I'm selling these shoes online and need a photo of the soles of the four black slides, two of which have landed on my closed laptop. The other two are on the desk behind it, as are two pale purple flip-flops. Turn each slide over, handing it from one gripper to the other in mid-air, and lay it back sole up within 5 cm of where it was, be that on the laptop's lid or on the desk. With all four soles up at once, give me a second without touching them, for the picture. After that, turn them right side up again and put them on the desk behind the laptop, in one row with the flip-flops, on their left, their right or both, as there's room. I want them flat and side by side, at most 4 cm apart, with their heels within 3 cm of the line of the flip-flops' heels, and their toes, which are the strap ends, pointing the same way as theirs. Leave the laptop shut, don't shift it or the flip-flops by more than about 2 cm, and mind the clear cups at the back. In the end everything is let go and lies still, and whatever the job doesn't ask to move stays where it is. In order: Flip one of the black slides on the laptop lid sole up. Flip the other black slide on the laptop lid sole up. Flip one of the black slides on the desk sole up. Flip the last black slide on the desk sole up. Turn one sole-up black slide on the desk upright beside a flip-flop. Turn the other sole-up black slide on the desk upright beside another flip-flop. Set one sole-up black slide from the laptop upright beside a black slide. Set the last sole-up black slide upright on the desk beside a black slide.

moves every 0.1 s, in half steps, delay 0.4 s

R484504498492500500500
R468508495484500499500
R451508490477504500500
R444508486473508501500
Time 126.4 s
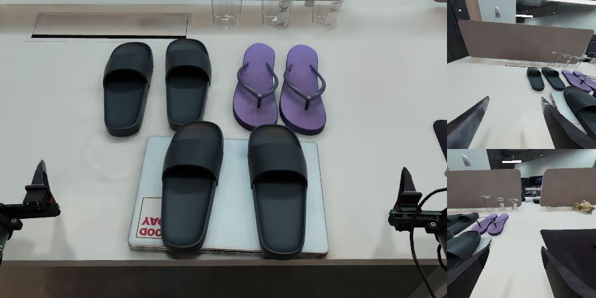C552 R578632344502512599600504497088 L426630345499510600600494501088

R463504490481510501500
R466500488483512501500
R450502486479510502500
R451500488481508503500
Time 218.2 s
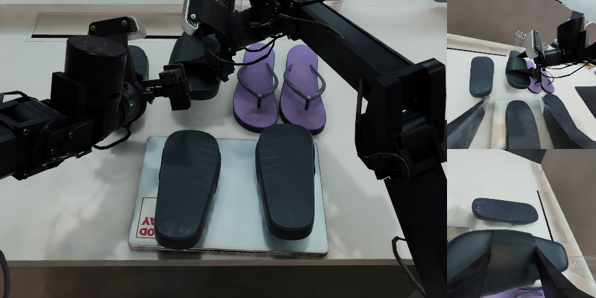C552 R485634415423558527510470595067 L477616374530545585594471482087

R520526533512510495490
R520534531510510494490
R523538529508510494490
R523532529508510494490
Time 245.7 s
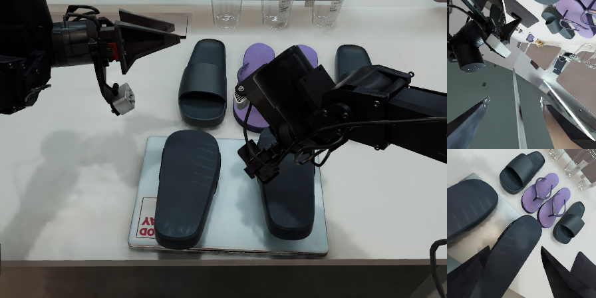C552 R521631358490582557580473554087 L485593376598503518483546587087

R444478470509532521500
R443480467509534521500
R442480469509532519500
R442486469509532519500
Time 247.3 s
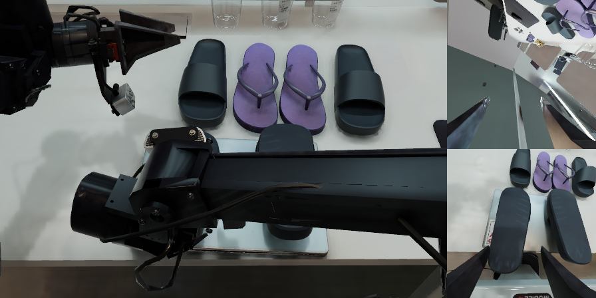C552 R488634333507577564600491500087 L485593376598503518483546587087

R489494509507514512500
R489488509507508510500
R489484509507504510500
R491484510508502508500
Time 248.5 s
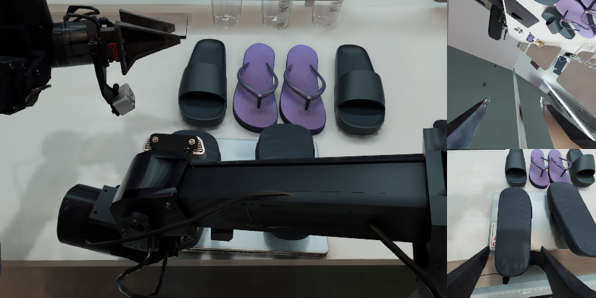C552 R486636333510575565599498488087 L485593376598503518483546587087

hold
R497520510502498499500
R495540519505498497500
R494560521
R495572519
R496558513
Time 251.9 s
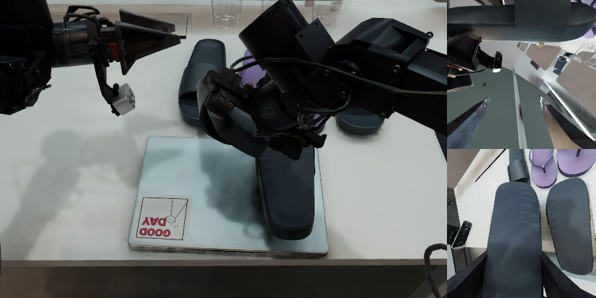C552 R506614351460582541583552478071 L485593376598503518483546587087

R527422522489492545490
R525422522489492545490 L516502501
R518428516490490543490 L528504504
R508442508495490532490 L526504505
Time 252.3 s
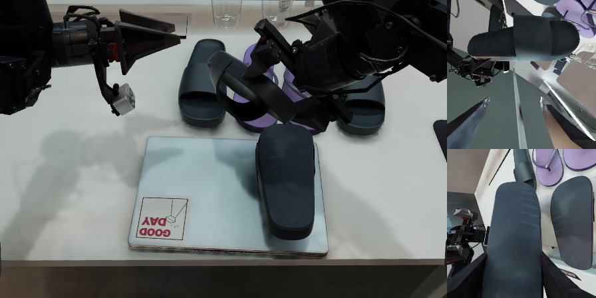C552 R513606357443575535569566471071 L485593376598503518483546587087

R505448504496490528490 L521500508
R503448503496490528490 L521496508
R503450503499492527490 L521496508
R500454500500492523490 L515498506
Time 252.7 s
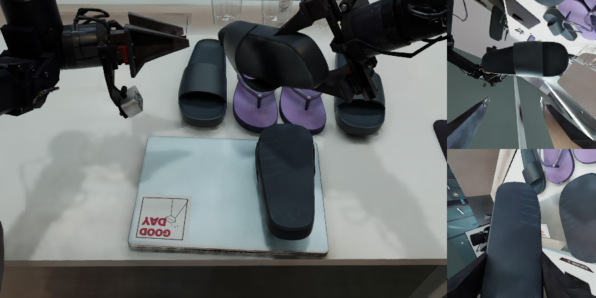C552 R521596363427562529551578462071 L488594375599503516484547587087

R499456498500492521490 L511498505
R497460497501492519490 L509496507
R495462495501492519490 L510496507
R497462497500492521490 L513496506502498501500
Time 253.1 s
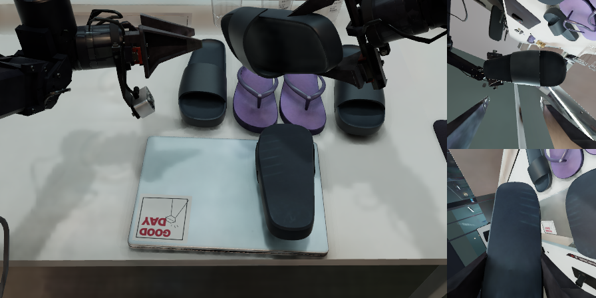C552 R524591366420555526542581459071 L492595376599503517484546587087

R497460497500492523490 L515496504
R495460495502492521490 L513498506
R491462493506492516490 L507498506
R490466493507492512490 L503496505
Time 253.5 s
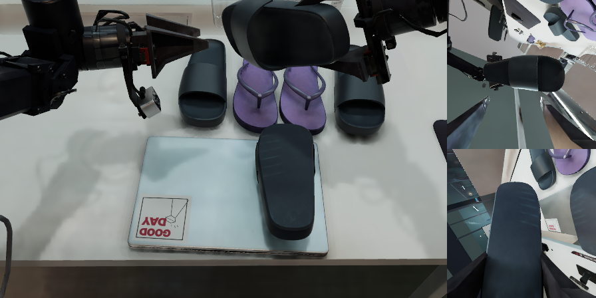C552 R525589367417551524538582457071 L494596376599503517484546587087

R490470491507492510490 L501496504
R490470491506492510490 L499496504
R490472491506492510490 L499496504
R490472491506492510490 L499496504
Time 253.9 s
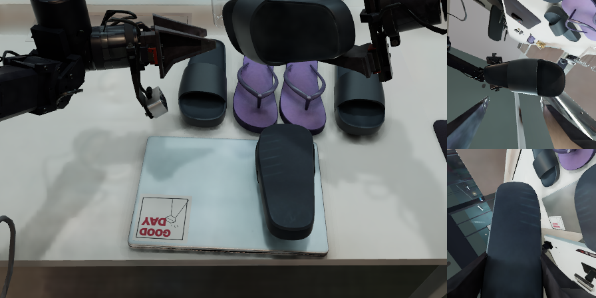C552 R526588368415546523533583454071 L496596376599503517484546587087

R491478493506494510490
R495484496505496505490
R499490498
R501496498
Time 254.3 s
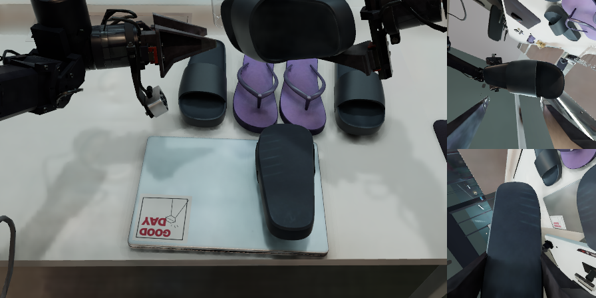C552 R526586367413545522532583455071 L496595377598503517483546587087

hold
hold
hold
L524500509499500502500
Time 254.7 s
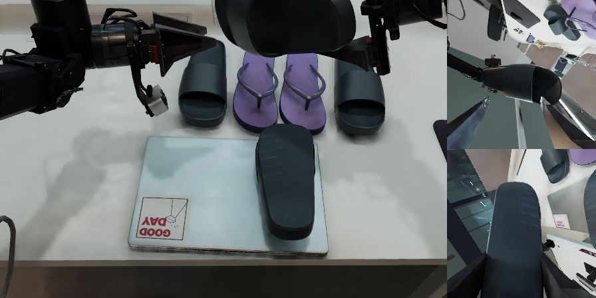C552 R525584367412542521530585457071 L496595377598503517483546587087

L541498516
L540502513
L533502509
L531498509
L529498506
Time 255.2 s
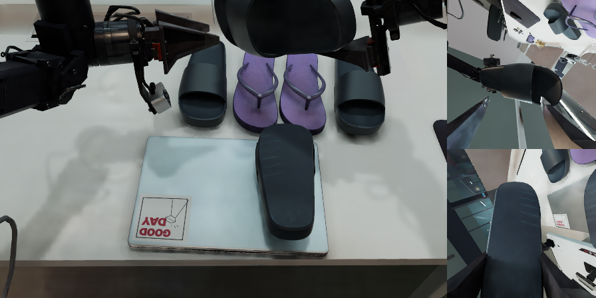C552 R525584367412542521530585457071 L497595378598503517483546587087

L524500505
L520500504
L518500503
L513500499
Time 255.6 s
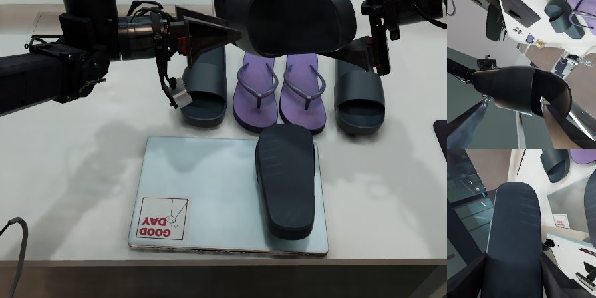C552 R525584367412542521530585458071 L505595380598504518482545587087

R497500497 L515498498
R497500497 L519498499
R495500496 L519498497
R495498495 L514496494500504500460
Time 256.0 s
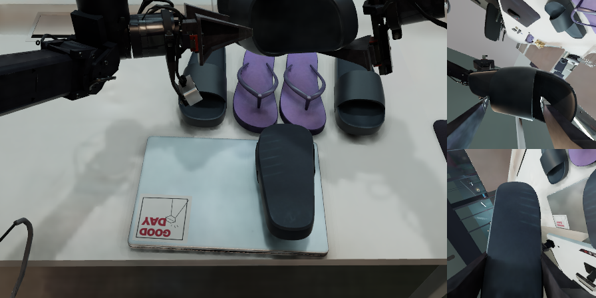C552 R526584367412542522530585457071 L508595381598505518482546587087

R495498495 L510496493500504500460
R497498495 L508498494500502500460
R497498497 L504500499500500500460
R497498497 L504500499500500500460
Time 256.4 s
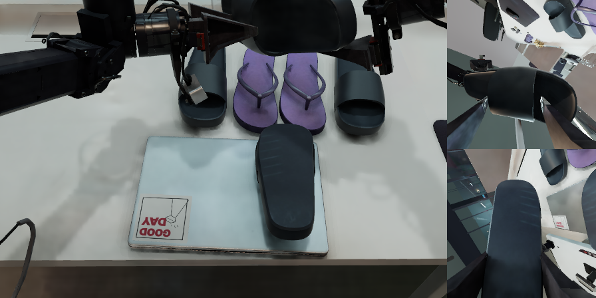C552 R526584368412543523530585457071 L510595382598505519481546587081

R497498497 L504502499500500500460
hold
R499498498
R499498498
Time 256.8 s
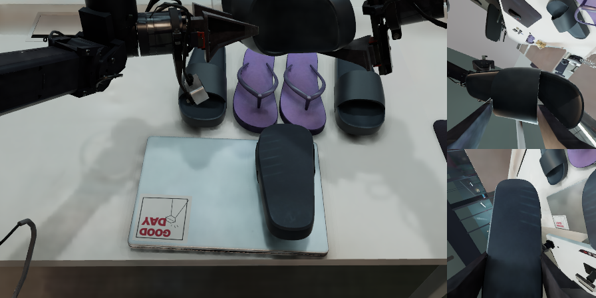C552 R526584367412543523530585457071 L511594381598505517483546587068

R497498497
R497498497
R499498498
R499498498
R499498498
R497496497499498502517
R499498498499498502517
R514496502499500502514 L496500499
R543506518502508494500 L483500495
R566508525500510492500 L466508497494496498490
R579510531503510490500 L454512495488492499490
